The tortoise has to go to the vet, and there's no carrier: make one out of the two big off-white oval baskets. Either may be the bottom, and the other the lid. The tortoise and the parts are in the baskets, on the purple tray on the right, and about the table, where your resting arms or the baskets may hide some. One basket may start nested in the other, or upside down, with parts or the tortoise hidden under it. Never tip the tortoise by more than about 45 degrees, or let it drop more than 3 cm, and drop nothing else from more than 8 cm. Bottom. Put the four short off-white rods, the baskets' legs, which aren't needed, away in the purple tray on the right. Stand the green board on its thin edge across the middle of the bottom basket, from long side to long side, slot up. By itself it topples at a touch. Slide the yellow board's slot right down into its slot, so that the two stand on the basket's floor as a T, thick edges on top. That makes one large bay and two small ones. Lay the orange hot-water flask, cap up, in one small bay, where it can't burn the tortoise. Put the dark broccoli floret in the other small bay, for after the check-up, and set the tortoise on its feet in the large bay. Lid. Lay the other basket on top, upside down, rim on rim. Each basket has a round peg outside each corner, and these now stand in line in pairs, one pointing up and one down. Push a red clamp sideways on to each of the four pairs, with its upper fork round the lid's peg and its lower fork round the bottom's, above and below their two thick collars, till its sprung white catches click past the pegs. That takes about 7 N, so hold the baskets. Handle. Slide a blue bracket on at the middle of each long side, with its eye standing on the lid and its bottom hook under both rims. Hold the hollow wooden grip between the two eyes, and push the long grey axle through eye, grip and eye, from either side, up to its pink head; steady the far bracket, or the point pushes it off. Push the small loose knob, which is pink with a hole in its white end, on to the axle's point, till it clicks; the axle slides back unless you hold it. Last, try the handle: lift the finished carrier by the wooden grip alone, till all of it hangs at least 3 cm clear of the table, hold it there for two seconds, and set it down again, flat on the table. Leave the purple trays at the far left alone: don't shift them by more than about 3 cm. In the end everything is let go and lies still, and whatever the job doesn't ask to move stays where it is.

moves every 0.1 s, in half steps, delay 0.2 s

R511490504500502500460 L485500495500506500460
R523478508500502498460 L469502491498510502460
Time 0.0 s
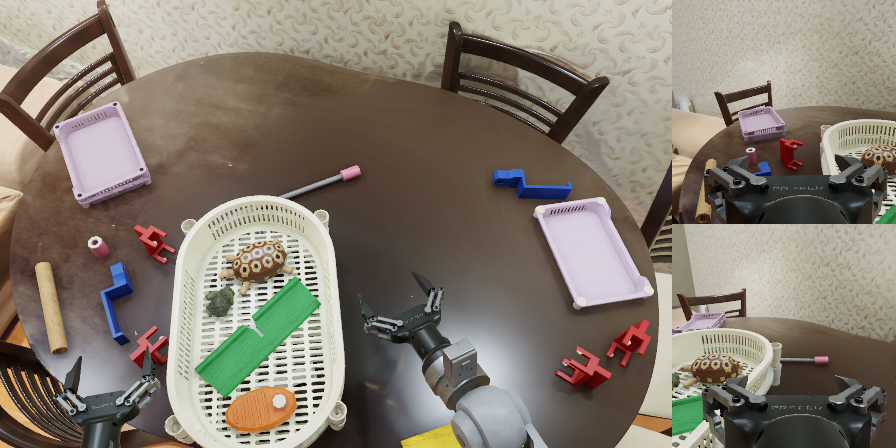C558 R515709352457527586589499545102e587684206 L408702320483523596599501517102e429681155

R550450515498506498460 L427506477495520507460
R572428520499508496463 L402506469493532507467
R588406529501508494475e536482512 L366510463490536510479
R594400532501510494486e541484521 L360512462488538510490
R595396540501512494500 L351516460484534511500
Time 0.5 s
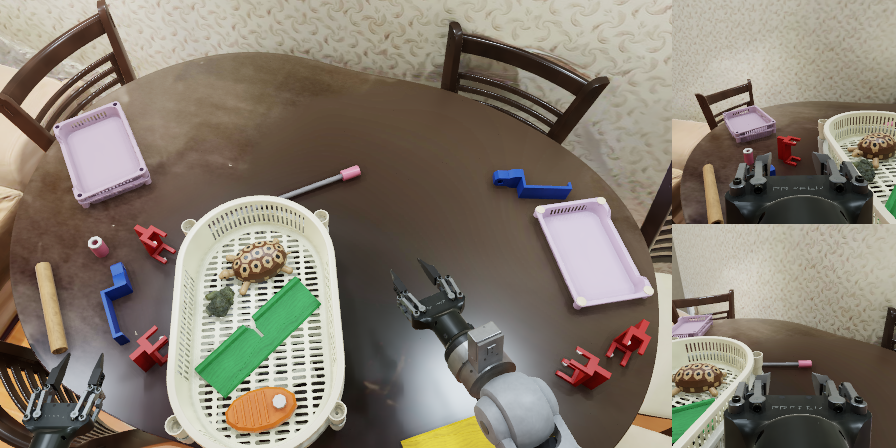C558 R529697356462530588592499540040e591682208 L392702315507526596600504491042e411673156

R592398546501512496500 L350518462484532509500
R584398553503512496500e547502571 L357514471482530509500
R576402556501512496500e591462587 L360514476480526511500
R557410560499510494500 L383510486478520508500
R543414566499510494500 L400516493475514506500
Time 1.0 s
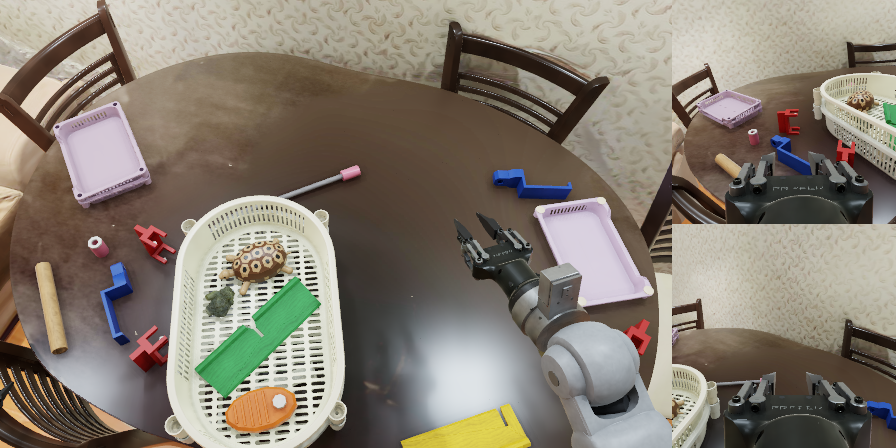C558 R551674367472533590596499529037e603678222 L360704306535541584590509458041e381656167

R523426565496510497500e598400618 L440514508473506504500
R509434564494510497500e575404620 L464512520469500503500
R479450561490508498500 L513512531470494499500
R457462560488508500500 L538506537470488495500
R438486542486506500500e540326633 L588508541469484489500
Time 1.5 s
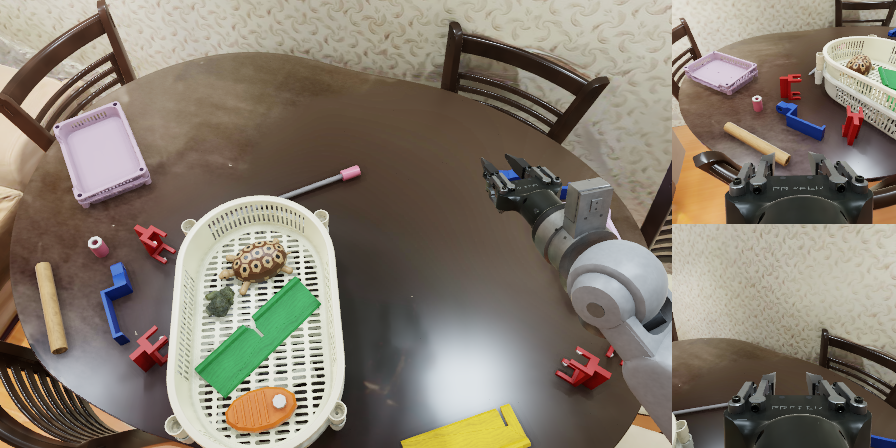C558 R555658383481540590598501520037e624650251 L346707310536562569589500454041e364641182

R432506527484504499500e526220618 L605502548467480488500
R428530508481504495500 L613502542472486487500e475440542
R435538501481506491500 L596500533477490490500e481466539
R412566479477502490500e395330616 L568506516483492493500
R397582462475500494500 L558500514491494492500
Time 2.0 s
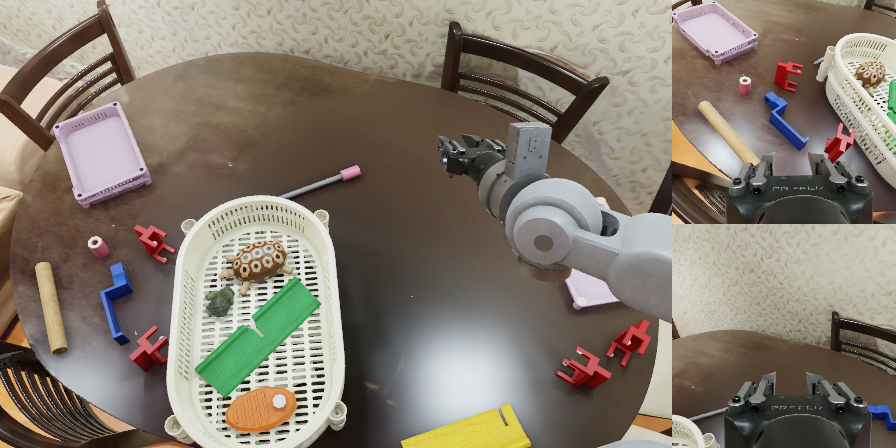C558 R537660388485553583599507513037e623602282 L368709320533576556594480473041e359631190

R398580446472500495500 L539498511493494495500e490466521
R397570438473498493500 L527502507492498497500
R402548422473498493500 L524504504494498497500
R406530409471498491500 L520502503494496497500
R412518408473496491500e434508556 L518500503494498497500
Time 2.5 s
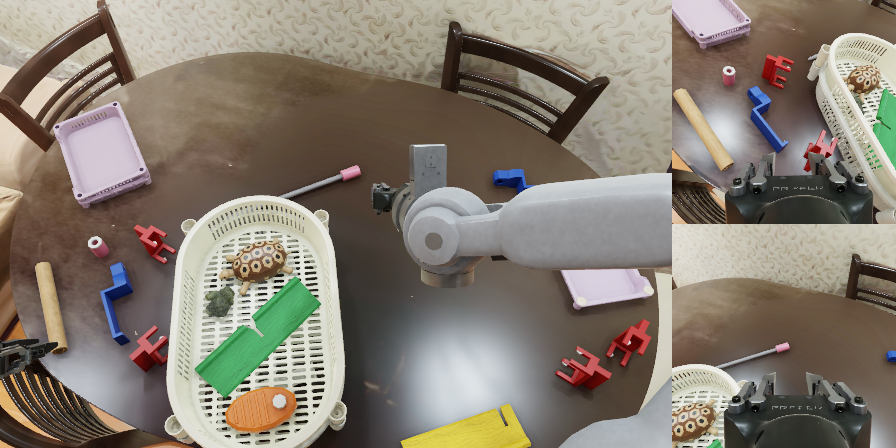C558 R513678373490574567599505509037e598579307 L378709323535577553594473478041e357627196

R421514414477496492500e444528555 L518500503494498499500
R437548428480498497500 L518500503494498499500
R449574445486496498500 L522500504494498497500
R475602465490498496500e458574556 L525500506492496497500
R488610486e475598553 L531500507492496497500
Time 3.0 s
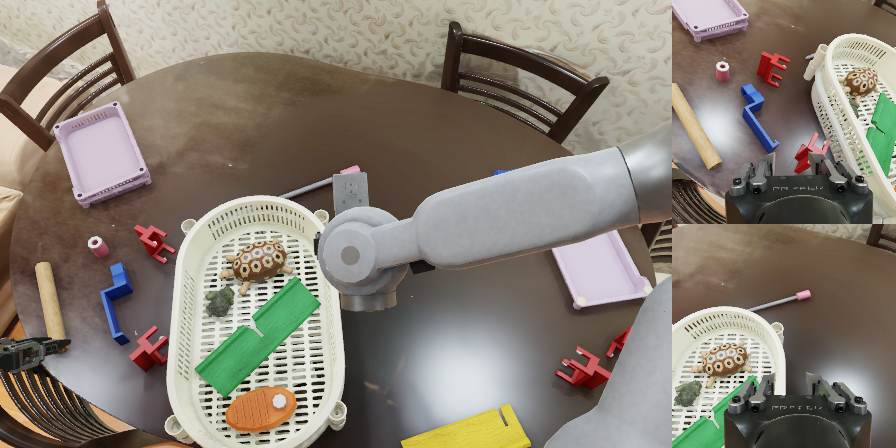C558 R496688353494586551599501510037e582583320 L383709324535578552594469482041e356622200

R500604490 L553502511487494492500
R501586492 L571502514484492489500
R501558496e495554517 L595502516480490486500
R503538496e506550511 L608504519479486482500
R500516498 L599504515482490485500
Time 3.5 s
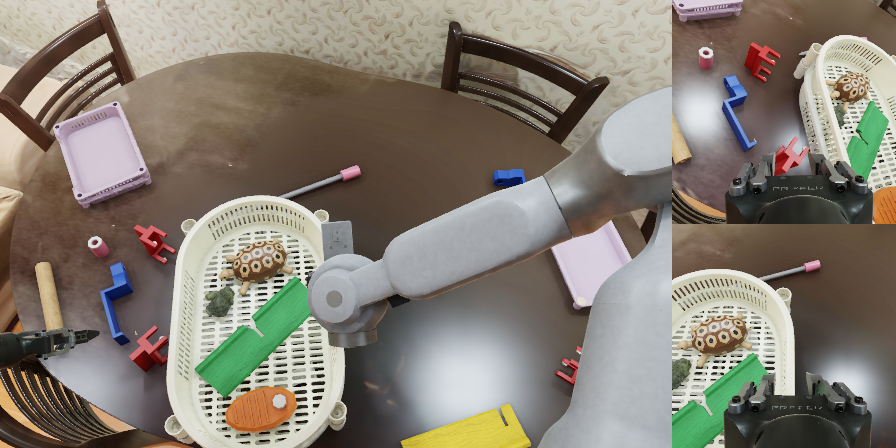C558 R494710351495586550599500511037e575597329 L398709328539580545591459495041e355616210

R500506500 L579504511486492489500
L551502511491494492500
L534500506495498495500
Re508514499 L514502502e503482517
Re508514499 L506500503e502482511
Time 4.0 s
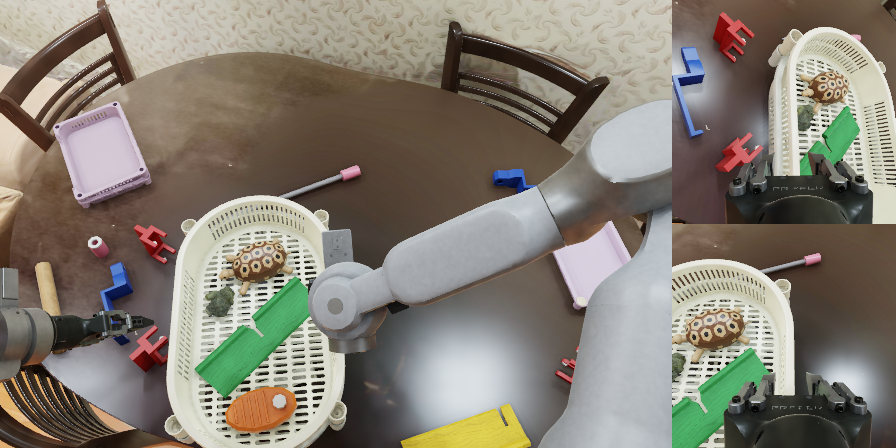C558 R494712351495587550599500511037e576603330 L416710331544581538586450507041e355613222

hold
hold
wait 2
R498514510 L505508505
R499530520 L511520508
R499552530 L518540513
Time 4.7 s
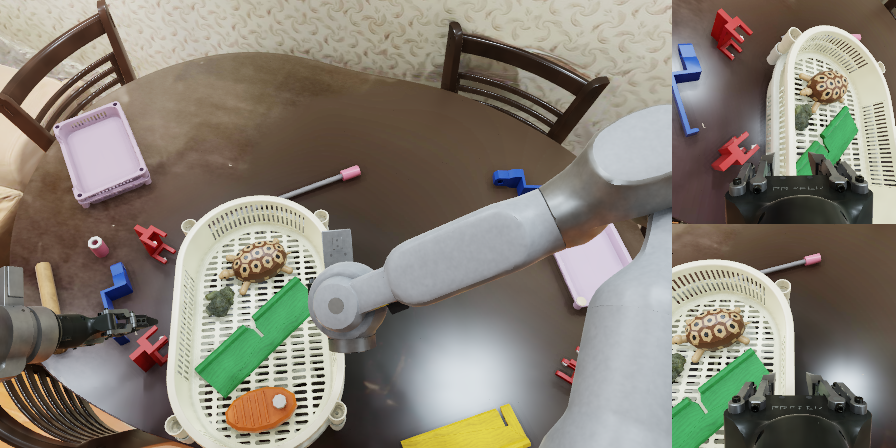C558 R494713352494586550599500511037e576605330 L417710332544581539586450507041e356611226

R498564534 L523552518
R501556529 L523552518e511496557
R500544522e491532507 L520546516e513494553
R497530516e493524505 L512536512
R496524510 L509528510
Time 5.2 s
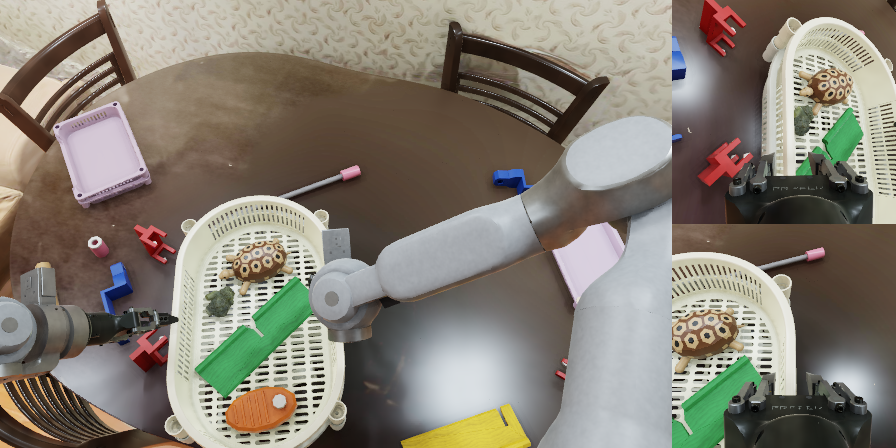C558 R494725359495586550599500511037e574611332 L423721337544581539586450507041e357612235

R495512505 L505522505
R498506500 L505516505
L504510503
L502504500e505492509
Le503492507
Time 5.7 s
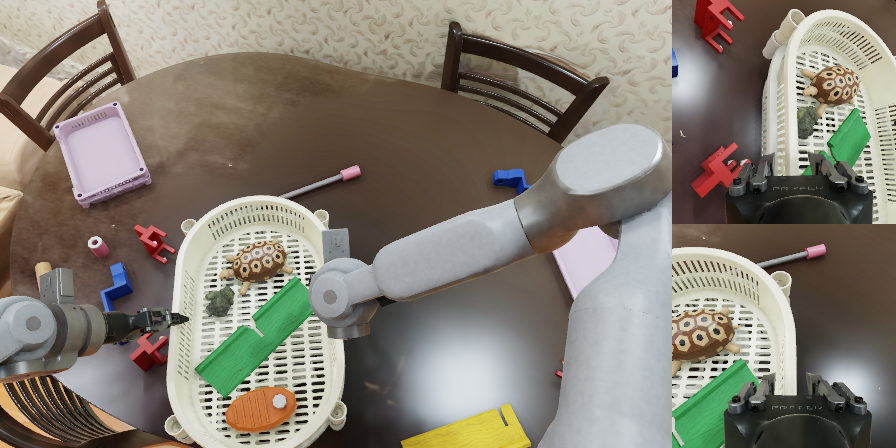C558 R494728361495587550599500510037e573614332 L425725338544581538586450507041e359612241

hold
hold
hold
R500500500500502500463 L498502500500500500460
R500500500500502500463 L498502500500500500460
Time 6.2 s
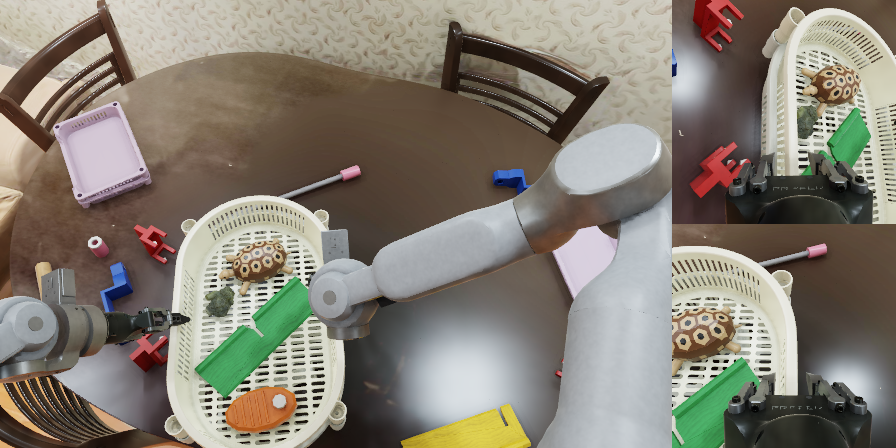C558 R494728361495587550599500511037e573614332 L425726338544581538586450507041e359611242

R500498500500500500475 L498502500500500500472
R502498502500500500483 L498502500500500500484
R502498502500500500483 L498502500500500500484
R502498500500500500483 L498502500500500502484
hold
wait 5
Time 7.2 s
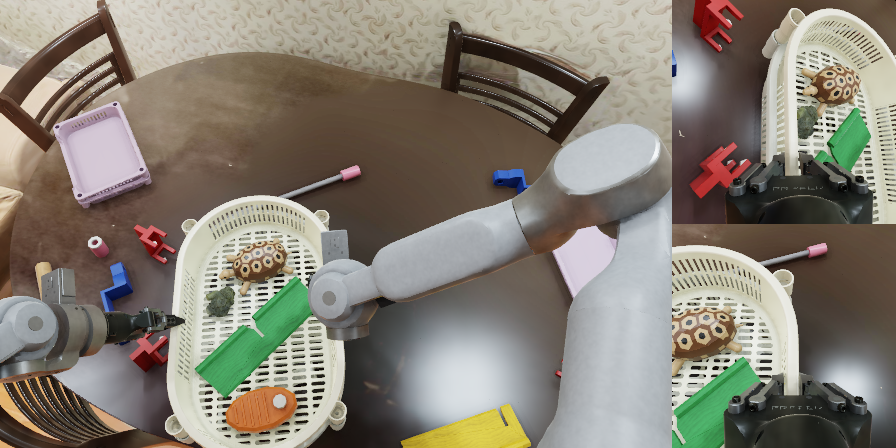C558 R493728361494587550599500510018e573613332 L425726338544581538586450507017e359611242

R502492502 L498494500
R502484502 L498486500
R502470502 L500470500
R499458504 L497456504
R501444508 L499440506
R503434509 L503430507
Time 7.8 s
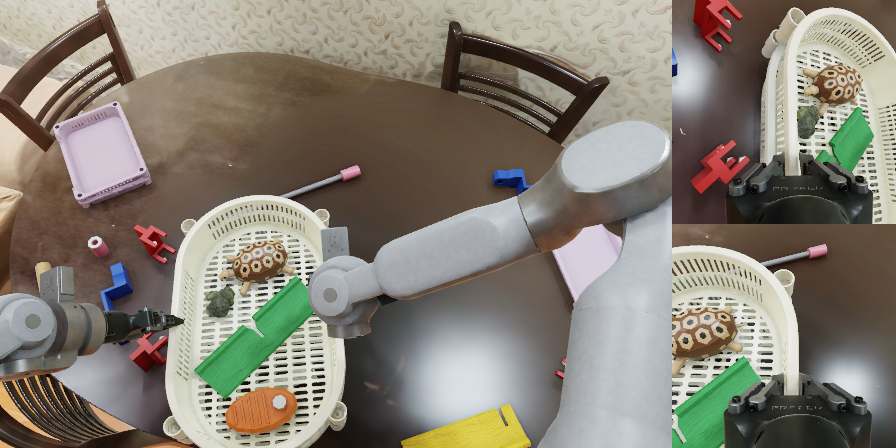C558 R493724360494587549599500511017e575611331 L425722337543582537587451508017e359609241

R521442520 L522438516502498498490e505468497
R538454529502498500490e562490472 L539450519e509468516
R555476536e573500466 L557470522502496498490
R564490539502498500490 L567484526502494498490
R551498533 L555492520
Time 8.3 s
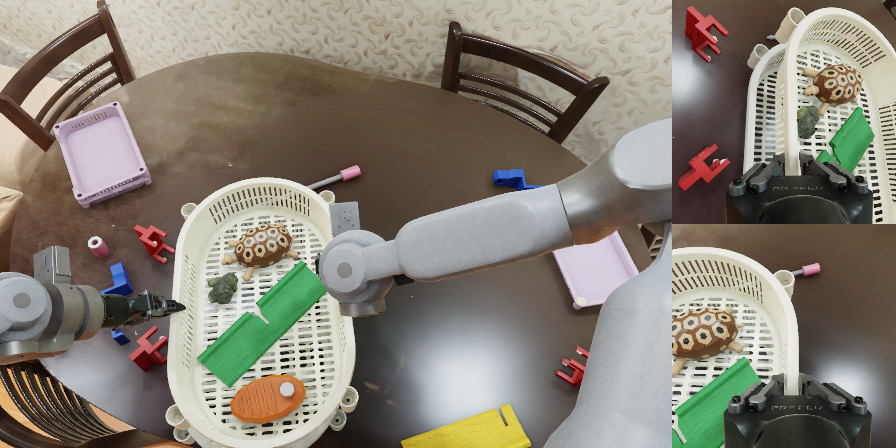C558 R498712363493587549599500513017e583606327 L430711339543582538586451510017e360604241

R553498533500498500490 L555492520502496498490
R560498539500496500490 L565492523502494498490
R558498538502498500490 L563488523
R556498538 L561488523502496498490e511522532
R564498541502498500490 L569488524502494498490e514530537
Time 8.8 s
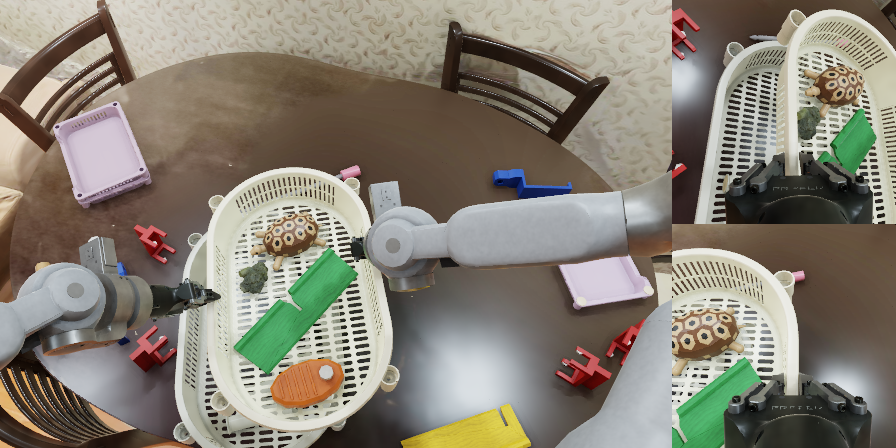C558 R513712371491587548598501518017e599606318 L446711345540582540586451514017e365603253

R558496538502498500490 L565488523
R558496540502498500490 L565488523503496496490
R564496543502496500490 L569488526503494496490
R558496538 L563486525e517540533
R556496538502500500490 L563488525502496498490e515552529
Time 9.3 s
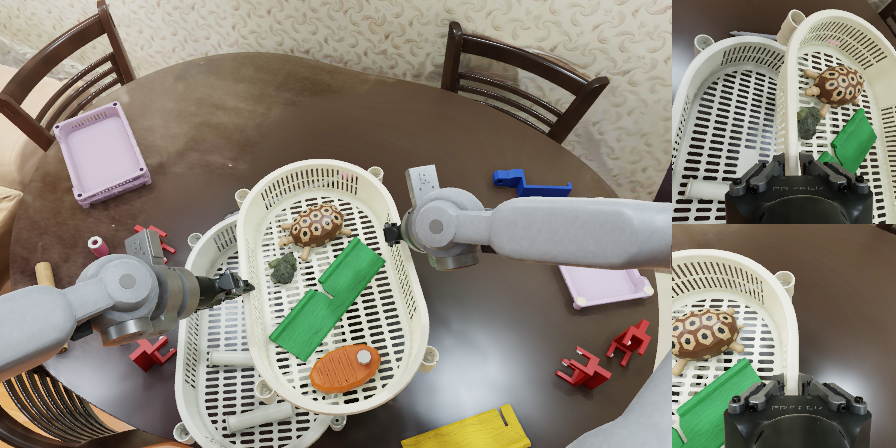C558 R527712379488587548597501523017e609607309 L461711349538582542585451519017e370608263

R561496545502496498490 L570488528503494496490
R558496540 L565486525503496496490
R556496540502498500490 L563484525503496496490e525544533
R564496543502496500490 L570486528503494496490e530560536
R560496539 L567486526503496496490
